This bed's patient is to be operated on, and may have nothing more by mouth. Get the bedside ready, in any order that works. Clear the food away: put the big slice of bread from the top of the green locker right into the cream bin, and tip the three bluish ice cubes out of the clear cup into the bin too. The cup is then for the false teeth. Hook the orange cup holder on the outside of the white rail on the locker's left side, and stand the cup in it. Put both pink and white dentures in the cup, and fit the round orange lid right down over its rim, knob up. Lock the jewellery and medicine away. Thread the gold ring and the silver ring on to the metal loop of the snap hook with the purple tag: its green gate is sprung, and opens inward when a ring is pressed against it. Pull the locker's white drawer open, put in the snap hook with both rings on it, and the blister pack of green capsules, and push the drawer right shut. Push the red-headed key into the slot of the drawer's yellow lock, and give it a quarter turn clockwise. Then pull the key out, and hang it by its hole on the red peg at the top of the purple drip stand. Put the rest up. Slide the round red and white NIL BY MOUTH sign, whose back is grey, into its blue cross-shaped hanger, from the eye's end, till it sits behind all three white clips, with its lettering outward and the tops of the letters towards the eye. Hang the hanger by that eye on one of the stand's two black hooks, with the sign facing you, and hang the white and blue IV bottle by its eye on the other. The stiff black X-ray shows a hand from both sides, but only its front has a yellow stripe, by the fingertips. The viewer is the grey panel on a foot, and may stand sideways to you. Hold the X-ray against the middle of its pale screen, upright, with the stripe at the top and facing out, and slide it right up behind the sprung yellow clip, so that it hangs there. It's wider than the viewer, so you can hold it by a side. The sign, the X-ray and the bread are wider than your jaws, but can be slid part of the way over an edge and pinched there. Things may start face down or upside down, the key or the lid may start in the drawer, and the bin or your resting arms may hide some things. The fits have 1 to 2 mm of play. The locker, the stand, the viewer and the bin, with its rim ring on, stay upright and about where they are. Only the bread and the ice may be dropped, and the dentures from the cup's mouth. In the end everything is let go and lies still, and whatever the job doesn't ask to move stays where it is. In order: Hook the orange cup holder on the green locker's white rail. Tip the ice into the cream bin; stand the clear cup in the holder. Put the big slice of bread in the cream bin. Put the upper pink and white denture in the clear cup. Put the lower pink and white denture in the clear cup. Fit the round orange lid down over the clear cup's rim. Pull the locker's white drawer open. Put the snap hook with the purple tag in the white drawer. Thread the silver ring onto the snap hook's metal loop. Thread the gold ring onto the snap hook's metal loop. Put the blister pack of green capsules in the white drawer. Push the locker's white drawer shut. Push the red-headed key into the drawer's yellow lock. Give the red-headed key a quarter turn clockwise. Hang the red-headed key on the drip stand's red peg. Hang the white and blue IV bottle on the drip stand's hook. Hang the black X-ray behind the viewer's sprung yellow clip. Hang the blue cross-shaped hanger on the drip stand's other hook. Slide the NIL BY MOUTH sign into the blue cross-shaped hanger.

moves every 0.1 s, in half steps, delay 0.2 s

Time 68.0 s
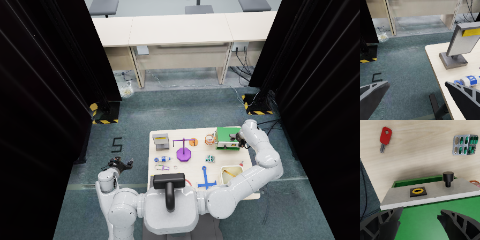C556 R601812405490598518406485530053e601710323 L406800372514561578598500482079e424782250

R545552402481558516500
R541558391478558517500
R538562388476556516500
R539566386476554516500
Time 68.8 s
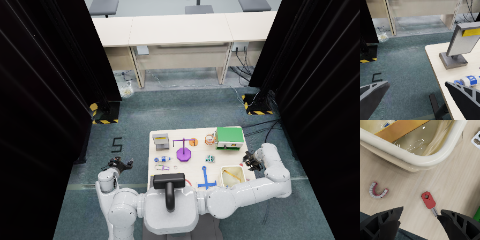C556 R617834364474597503465488593053e608719308 L406800372514561578598500482079e424782250

R532546414481534510500
R522532440487524506500
R516524455490514503500
R506512479495506502500
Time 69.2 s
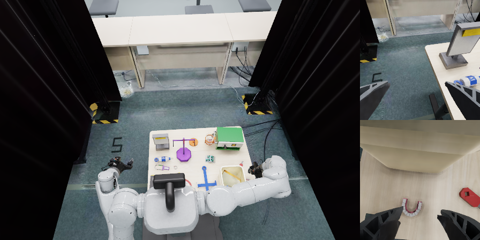C556 R623843348467594500493498600053e608722309 L406800372514561578598500482079e424782250

R503506488
R500500496e504504491
R500500496e503504488
hold
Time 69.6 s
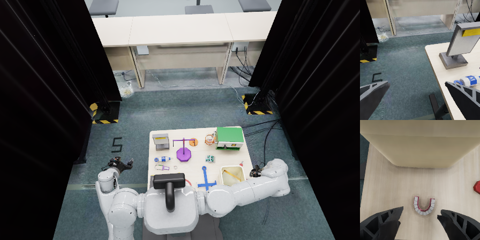C556 R623844346466594498495500600053e607724310 L406800372514561578598500482079e424782250

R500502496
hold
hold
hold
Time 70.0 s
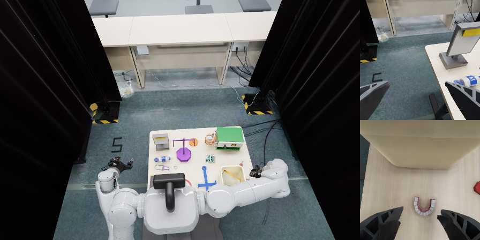C556 R623844346466594499495500600053e607725310 L406800372514561578598500482079e424782250

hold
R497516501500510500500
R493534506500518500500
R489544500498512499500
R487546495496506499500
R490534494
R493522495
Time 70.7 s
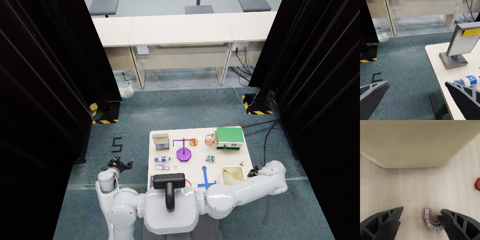C556 R621850348466594503505499600053e606727313 L406800372514561578598500482079e424782250

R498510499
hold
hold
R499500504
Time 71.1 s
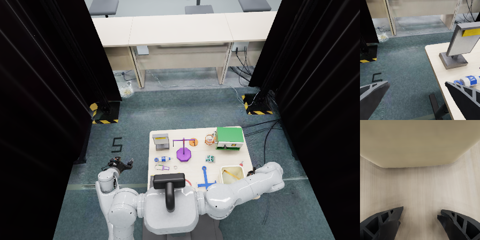C556 R620854346466594501505501600053e605730316 L406800372514561578598500482079e424782250

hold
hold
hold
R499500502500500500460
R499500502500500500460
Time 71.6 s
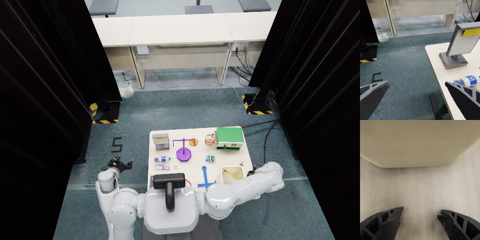C556 R620854347466594501505500600053e605730316 L406800372514561578598500482079e424782250

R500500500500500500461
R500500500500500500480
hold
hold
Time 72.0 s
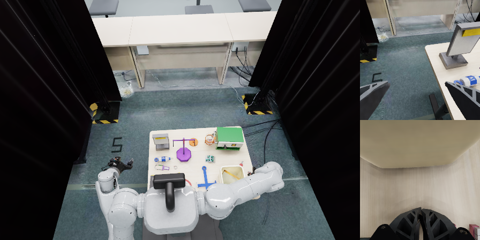C556 R620854347466594502505500600000e605730316 L406800372514561578598500482079e424782250

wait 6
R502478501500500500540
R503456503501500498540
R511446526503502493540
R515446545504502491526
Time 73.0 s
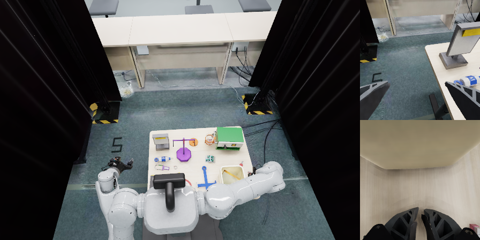C556 R620852346467594500505501600021e605728314 L406800372514561578598500482079e424782250

R523464563504502484513
R528484569504502480500
R522494554500498485500
R518496537500498489500
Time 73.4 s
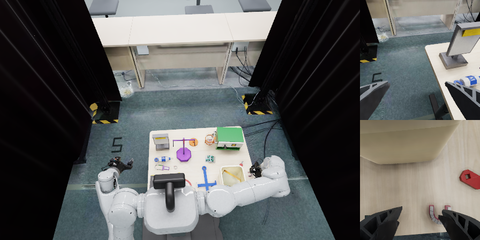C556 R626844356478598501506500600056e607723311 L406800372514561578598500482079e424782250

R512500513498500493500e498506506
R503502503
hold
R504500495
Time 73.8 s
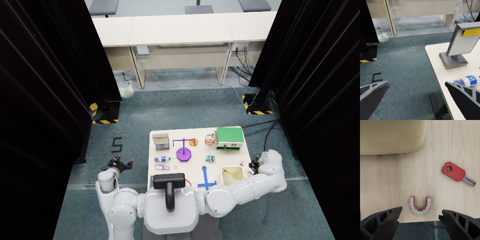C556 R627843361482598501505500600056e606724315 L406800372514561578598500482079e424782250

R505500498
hold
hold
hold
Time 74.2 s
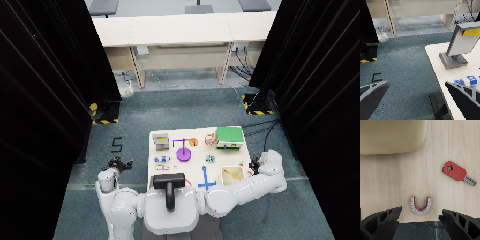C556 R628844361483599501506500600056e606724315 L406800372514561578598500482079e424782250

hold
R496520500
R490540503
R491548496
R494546493
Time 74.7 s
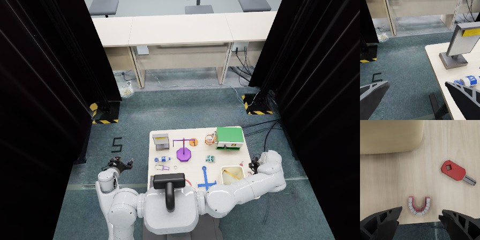C556 R627847362482598502506499600056e604726317 L406800372514561578598500482079e424782250

R497532492
R496522494
R499510497
hold
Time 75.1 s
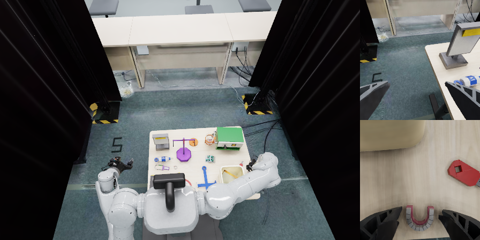C556 R626854361483599501506500600056e602730321 L406800372514561578598500482079e424782250

hold
hold
R502500501500500500460
R502500501500500500460
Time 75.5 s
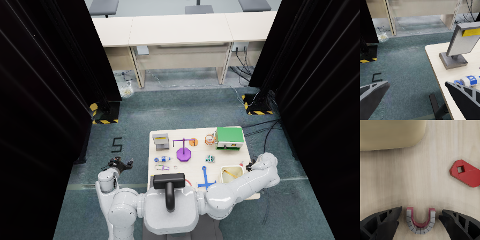C556 R626854361483599501506500600056e602731322 L406800372514561578598500482079e424782250

R499500502500500500460
R497500501500500500464
R498500499500500500464
R498500499500500500464
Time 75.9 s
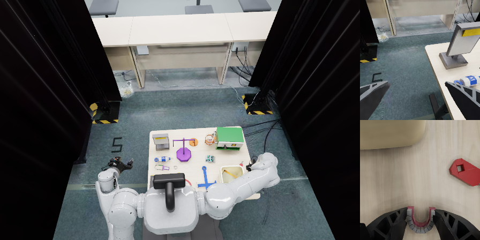C556 R626854361483599501506500600037e602731322 L406800372514561578598500482079e424782250

hold
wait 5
R500474500
R499448502
R486430531
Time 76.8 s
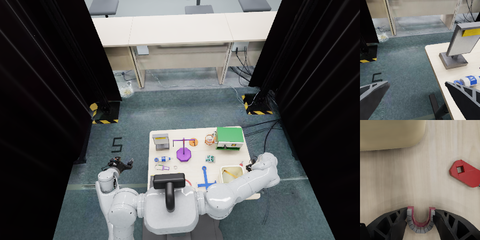C556 R626853360483599500505501600037e603729320 L406800372514561578598500482079e424782250

R469428552504500500490
R449422579507498498490
R437416593507496498490
R429410603507494498490e499482504
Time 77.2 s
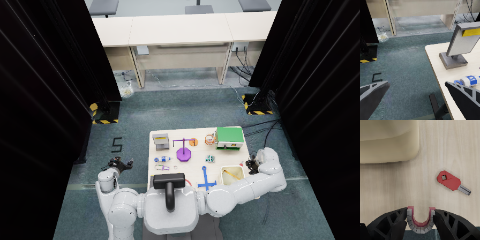C556 R621840367485599500505501600037e605722316 L406800372514561578598500482079e424782250

R430412601506494496490e494486515
R426416600507496498490
R426420595505494498490
R418430594505494498490
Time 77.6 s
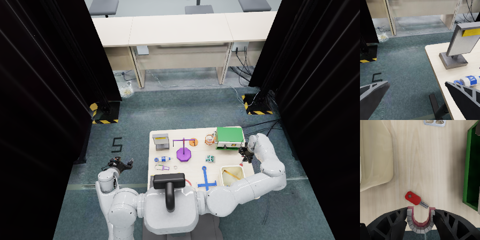C556 R607823386487599502502498600037e604717319 L406800372514561578598500482079e424782250

R407442592503494497490
R398462584501496496490
R390476581503496497490
R383498568501494496490e446516567
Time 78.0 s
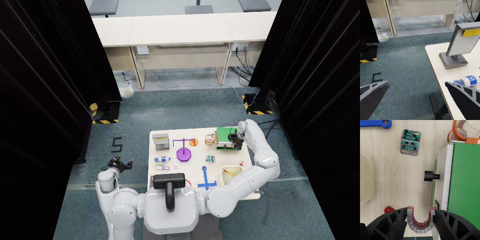C556 R589811404489599504500496600037e596714330 L406800372514561578598500482079e424782250

R380512564500494496490e437526566
R380520554
R388518550498496499490
R418522539
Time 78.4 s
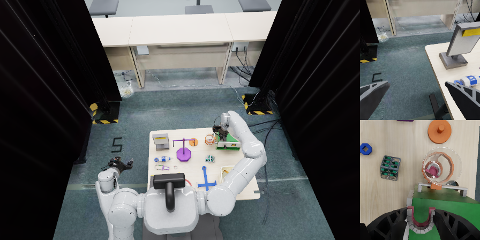C556 R565811417492600504497496600037e585716343 L406800372514561578598500482079e424782250

R440528528501496498490
R473538513
R488542504
R499526497
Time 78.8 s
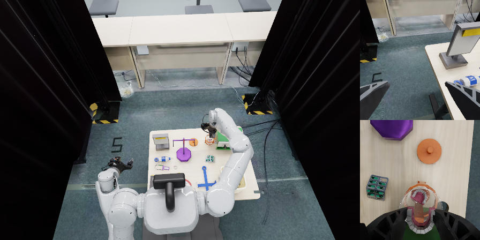C556 R552816424493600505494495600037e575720350 L406800372514561578598500482079e424782250

R497510497
hold
hold
R497500501499500502518
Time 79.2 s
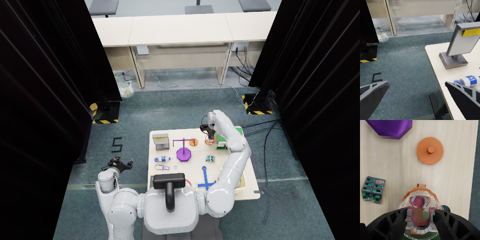C556 R553820424493600504494495600037e573722351 L406800372514561578598500482079e424782250

R497500501499500502518
R498502499500500500515
hold
hold
hold
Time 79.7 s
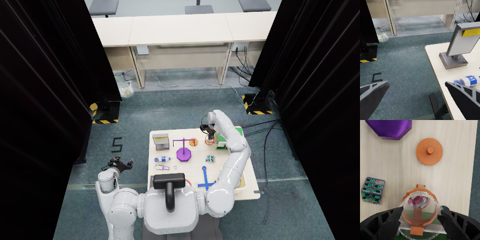C556 R552820424492600504494495600053e573722351 L406800372514561578598500482079e424782250

hold
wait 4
R499480502499502502482
R497458503499502502482
R476456516506510507490
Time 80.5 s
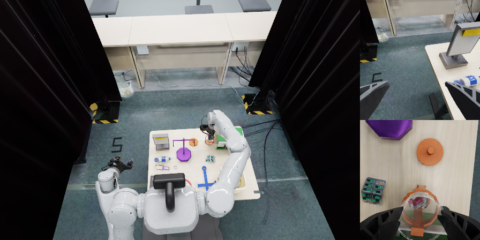C556 R552820423493600504494496600050e573722351 L406800372514561578598500482079e424782250

R458468524508518512500
R450494519507524514500
R448512518507530514500
R442546505501542513500
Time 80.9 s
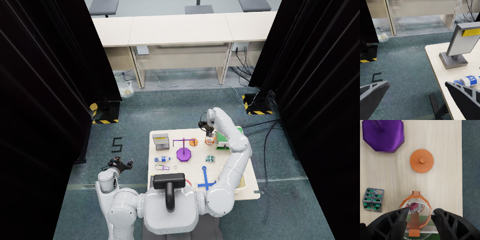C556 R546813428487599510508491599036e573721351 L406800372514561578598500482079e424782250

R440566500497552514500
R441586492495556513500
R446592489493558512500e476586495
R452584485494548510500e472582493
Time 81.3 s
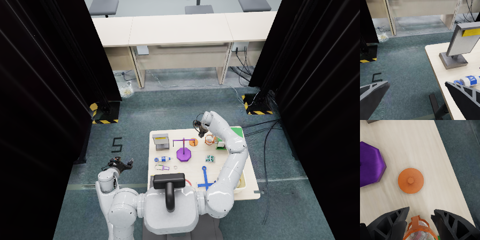C556 R535824429483597517545492589036e570730351 L406800372514561578598500482079e424782250

R453574488494542510500
R469550492495530507500
R477534493498518506500
R490516498499510504500
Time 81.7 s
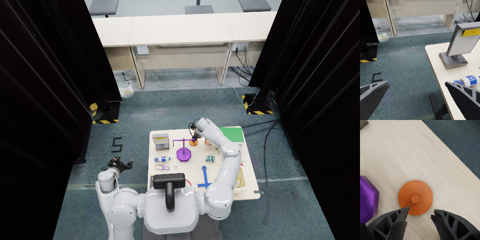C556 R527839427483597519570499571036e566742351 L406800372514561578598500482079e424782250

R494506498
hold
hold
hold
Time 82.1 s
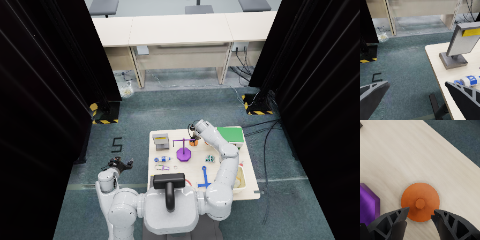C556 R526841427483597519573500568036e563745350 L406800372514561578598500482079e424782250

R491524505
R487550510
R487556506
R494548504
R499526504
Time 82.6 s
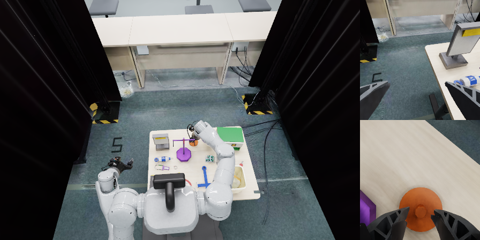C556 R523848429482597519573500568036e558748351 L406800372514561578598500482079e424782250

R500510500
hold
hold
hold
